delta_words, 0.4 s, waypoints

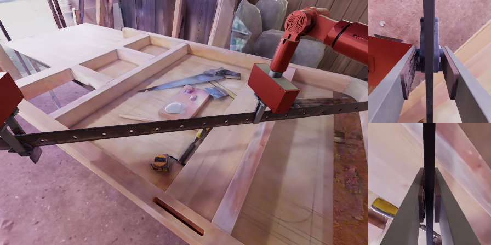R 250 407 456, -5 100 0, 21 1 -98, 5. L -439 366 310, -5 100 -1, -21 0 98, 25. Base. Camera 532, 0 68 73, 100 0 0

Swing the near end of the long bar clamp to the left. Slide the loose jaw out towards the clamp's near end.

R left 1 up 1 near 1 tipleft 1 close 5 L right 0 tipaway 0 close 25 B512516491
